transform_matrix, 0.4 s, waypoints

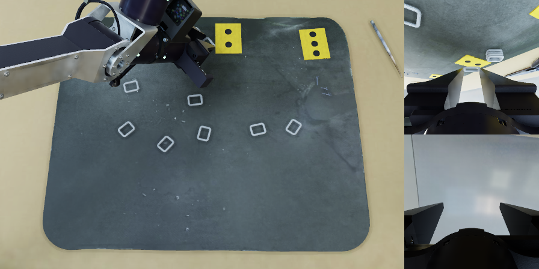R 233 -359 174, 98 -19 2, 19 97 -12, 88. L 397 -8 44, 42 -58 -70, 81 58 0, 24. Camera -7 -5 706, 35 0 -94, -1 -100 -1
right matrix: -0.001 0.189 0.982 0.233 -0.127 0.974 -0.188 -0.359 -0.992 -0.125 0.023 0.174; gripper: 0.088
left matrix: -0.403 0.814 0.419 0.397 0.570 0.581 -0.581 -0.008 -0.716 0.005 -0.698 0.044; gripper: 0.024

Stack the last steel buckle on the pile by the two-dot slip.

left matrix: -0.401 0.814 0.420 0.424 0.570 0.581 -0.581 0.006 -0.717 0.006 -0.697 0.038; gripper: 0.018
